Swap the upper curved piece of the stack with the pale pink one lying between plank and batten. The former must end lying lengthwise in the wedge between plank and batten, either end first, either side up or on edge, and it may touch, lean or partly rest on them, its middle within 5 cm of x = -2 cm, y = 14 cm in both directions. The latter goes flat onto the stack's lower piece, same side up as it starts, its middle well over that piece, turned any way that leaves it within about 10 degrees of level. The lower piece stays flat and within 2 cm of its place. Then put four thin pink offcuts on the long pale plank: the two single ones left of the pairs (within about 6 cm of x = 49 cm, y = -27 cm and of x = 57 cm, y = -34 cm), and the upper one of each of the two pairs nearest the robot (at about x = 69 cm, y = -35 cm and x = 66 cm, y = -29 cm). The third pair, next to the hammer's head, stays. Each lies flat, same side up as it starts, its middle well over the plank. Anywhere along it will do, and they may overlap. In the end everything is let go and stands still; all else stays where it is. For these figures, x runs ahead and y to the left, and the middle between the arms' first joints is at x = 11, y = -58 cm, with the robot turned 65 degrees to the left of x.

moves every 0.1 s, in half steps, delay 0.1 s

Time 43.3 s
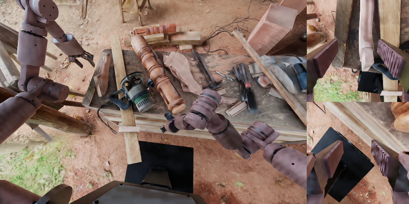C567 R521668288490598519593502537047e577626257 L401639363499600507600501506061e389592306

R632502560483574492507
R623502584481572496510
R613500603482570498507
R596504595486560500505
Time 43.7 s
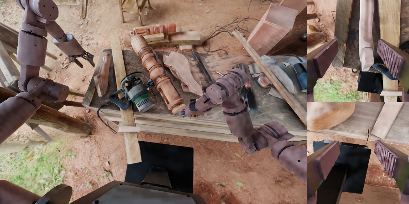C567 R546668307500600508599501485056e583623262 L401639363499600507600501506061e389592306

R581510583488550501500
R555516558490534501500
R535520536494522501500
R516518516498510500500
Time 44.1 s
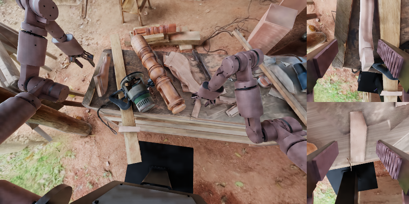C567 R557672317500600502593500463057e586619267 L401639363499600507600501506061e389592306

R504514503
R500508500
hold
hold
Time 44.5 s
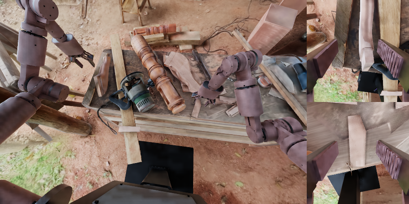C567 R557673318500600502593501462057e586619267 L401639363499600507600501506061e389592306

hold
R500506500500500500495
R500514500500500500495
R500530498500500498493
R498540496500502498495
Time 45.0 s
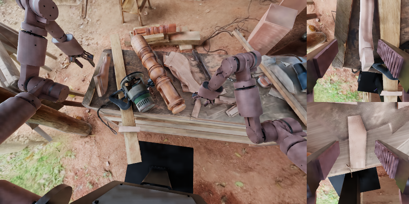C567 R558676319501600502592500462052e587620266 L401639363499600507600501506061e389592306

R497544494
R500544496
R500534498
R500524498
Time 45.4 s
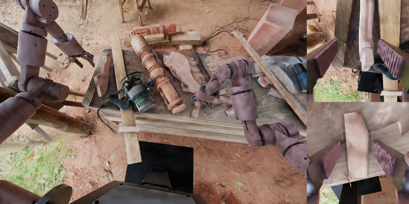C567 R557685318501600502592500461049e587623263 L401639363499600507600501506061e389592306

R500514498
R500508498
R500504500500500500479
R500502500500500500479
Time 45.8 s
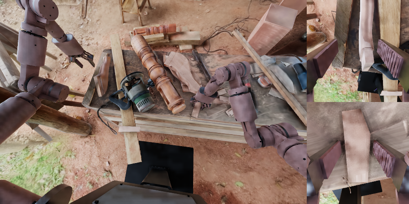C567 R557687318501600502592500461042e587624263 L401639363499600507600501506061e389592306

R500500500500500500487
R501506494498498500493
R501500496498500500493
R502500498500500500492
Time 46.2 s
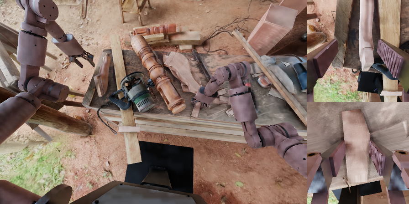C567 R557687318501600502592500461036e587624262 L401639363499600507600501506061e389592306

R500496500508500497490
R500494500513500494490
R500494498525500489490
R500496498535500486490
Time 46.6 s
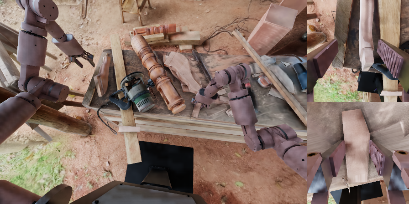C567 R558685318506599513592500460036e588628259 L401639363499600507600501506061e389592306

R498498496536498485490
R500498496536498485490
R500500496529498488490
R500502496521500489490
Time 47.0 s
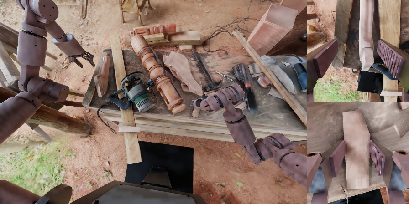C567 R558684318517590539592500461036e590636250 L401639363499600507600501506061e389592306

R500494498509500495490
R498486496
R500480500
R498480500
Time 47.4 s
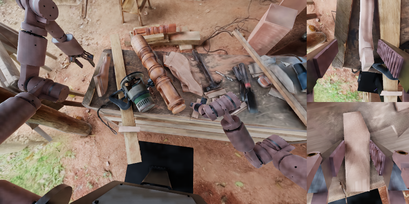C567 R557683317518589541592500461036e590637248 L401639363499600507600501506061e389592306

R498488502
R500496502
hold
hold
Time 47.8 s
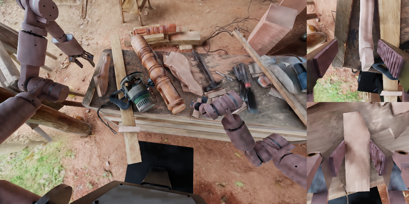C567 R558681317518589541592500461036e590636249 L401639363499600507600501506061e389592306

R503494492500498500490
R504486485500496500490
R505472471502490500490
R507464459500486500490
R488464449500476500490
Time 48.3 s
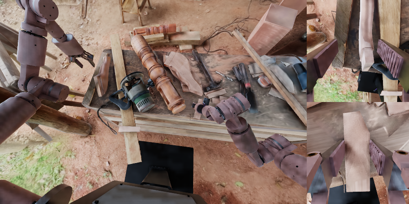C567 R558674309513589543595500470036e592637248 L401639363499600507600501506061e389592306

R467464442502466500490
R434474436500456500490
R409482435500448500490
R391488435500440500490
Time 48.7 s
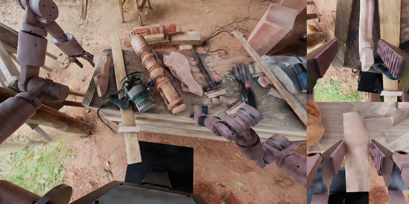C567 R543670295498589545600500505036e591637247 L401639363499600507600501506061e389592306

R384492438500438500490
R379494446500436500490
R377496453500434500490
R374500461500434500490
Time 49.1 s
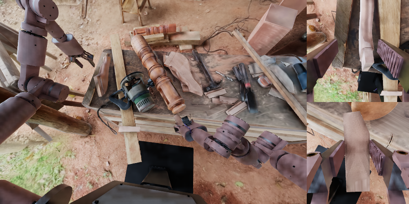C567 R520669285480589540589499546036e585635248 L401639363499600507600501506061e389592306

R371504468500432500490
R371504470500432500490
R373504469500432500490
R373504469498432500490
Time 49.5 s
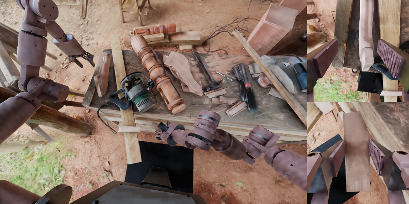C567 R492670278462589525553499585036e576629251 L401639363499600507600501506061e389592306

R374506471498434500490
R384510476500444500490
R397516478500452500490
R417526482498466500490
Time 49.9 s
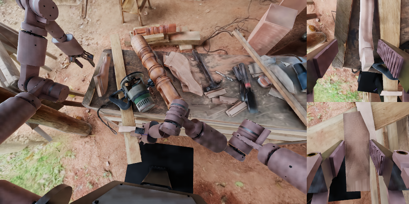C567 R467673273456590506510498599036e564620253 L401639363499600507600501506061e389592306

R434532488498478500490
R457534493500488500490
R471530495500496500490
R486524498
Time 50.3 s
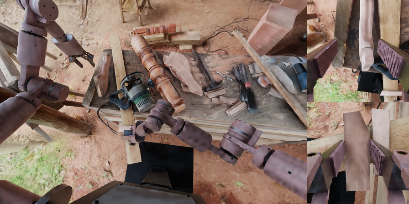C567 R457680271455589501500499600036e555615251 L401639363499600507600501506061e389592306

R494516497
R498510500
R500506500
R500502500500498500514e503494510
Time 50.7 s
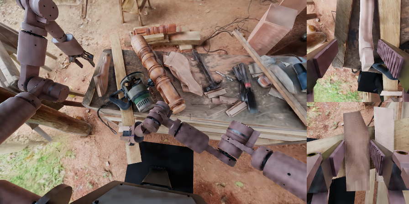C567 R456682271455589501500499600037e554614251 L401639363499600507600501506061e389592306

R500502500500498500513e503492510
R500500502500500500510
hold
hold
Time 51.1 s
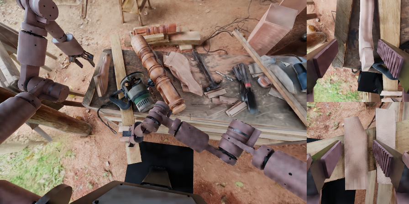C567 R455682271455589500499499600047e554614251 L401639363499600507600501506061e389592306

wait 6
R502490500
R504480500
R523464503500510498500
R541452505500518498500
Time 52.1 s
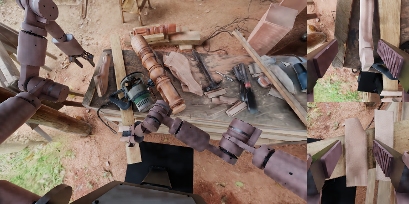C567 R458677271456590501503500600047e556614253 L401639363499600507600501506061e389592306

R572450513500534496500
R599454518497550494500
R624470525497568492500
R639484529495580491500
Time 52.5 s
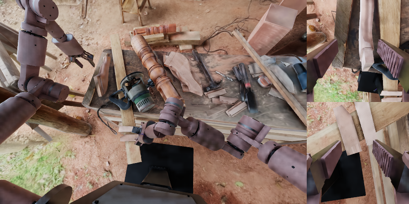C567 R478668275463592515541502591047e566619256 L401639363499600507600501506061e389592306

R643494531493586491500
R645500534491590493500
R646502536491592493500
R646504536491594493500
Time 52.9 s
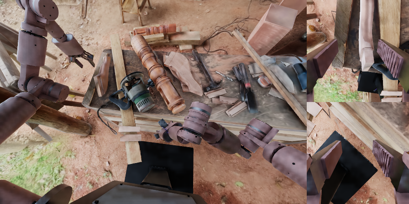C567 R513668283487595528593502536047e576626255 L401639363499600507600501506061e389592306

R642502541490592497500
R641502549488590501500
R642500557489590505506
R641498563491590507506
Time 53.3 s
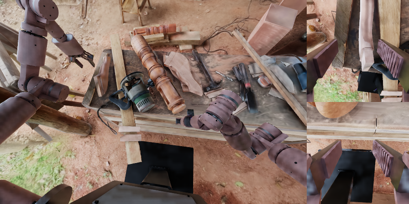C567 R544668295503597522595505468050e585629256 L401639363499600507600501506061e389592306

R639498567491590509506
R637498568491590511500
R639500565491590511500
R639498565489590509500
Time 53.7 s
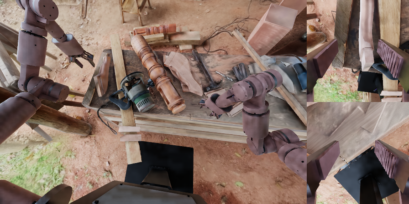C567 R574667309506599512552507415054e594627260 L401639363499600507600501506061e389592306

R637498566489588511505
R635496568491588511505e547462539
R616504556493576509500
R599508548495564507500
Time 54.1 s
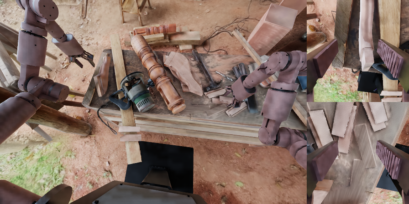C567 R598667321504600503499503400057e601623266 L401639363499600507600501506061e389592306

R566516532495544505500
R541520519497526504500
R517518508498510502500
R504514501
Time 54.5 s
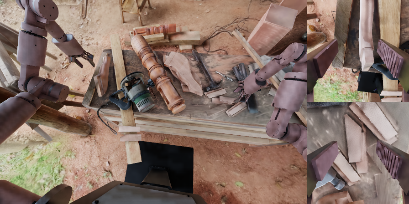C567 R608671326501600500476500403057e604619269 L401639363499600507600501506061e389592306

R500506500
hold
hold
hold
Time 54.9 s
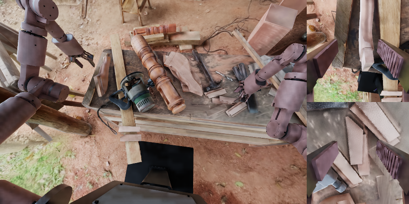C567 R609672326501600500476500403057e605619269 L401639363499600507600501506061e389592306

R500508500500500500493
R500516502500500500493
R498528502500500500489
R497538504500500500493
R498544502
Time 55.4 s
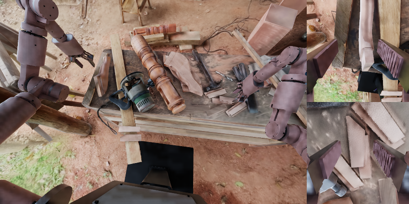C567 R609678327501600501476501403046e604621267 L401639363499600507600501506061e389592306

R498544502
R498534500
R498522500
R500514500
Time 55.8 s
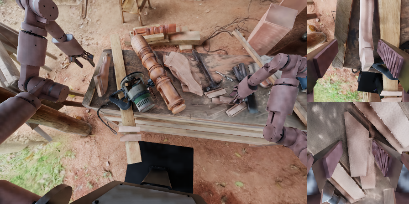C567 R608684328501600500476501403046e604622266 L401639363499600507600501506061e389592306

R500508500
R500504500500498500479
R500500500500498500479
R500500500500500500487
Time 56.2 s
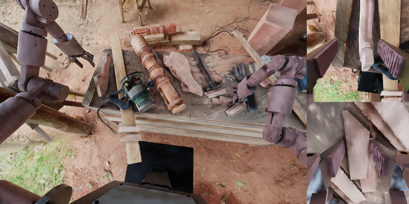C567 R608685328501600500477500403033e603623266 L401639363499600507600501506061e389592306

R500500500500500500493
R500500500500500500493
R500500500500500500493
R500496500499500494490
R498492500497500488490
